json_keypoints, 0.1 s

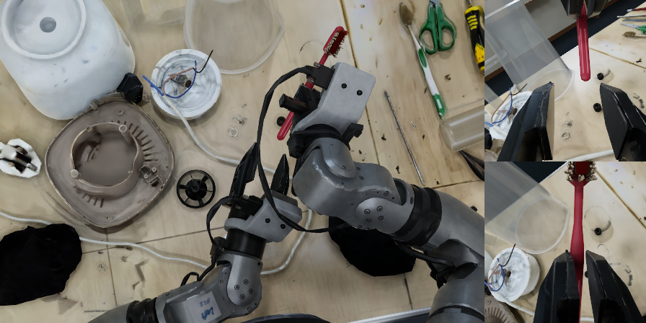R 351 -87 161, 76 -7 -65, -39 -85 -36, 10. L 284 -28 128, 91 -39 -11, -40 -83 -39, 35. Camera 113 30 964, 20 -3 -98, -14 -99 0
{"right": {"points": [259.9, -78.5, 239.3, 356.5, -73.9, 166.6, 344.6, -99.6, 155.6]}, "left": {"points": [174.6, 19.0, 140.6, 273.1, -50.9, 116.8, 295.3, -4.9, 138.4]}}

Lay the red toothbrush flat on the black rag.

{"right": {"points": [258.1, -75.9, 241.6, 353.4, -74.7, 168.1, 345.6, -91.3, 160.4]}, "left": {"points": [173.4, 14.6, 141.2, 271.9, -56.2, 120.6, 293.9, -10.6, 142.2]}}
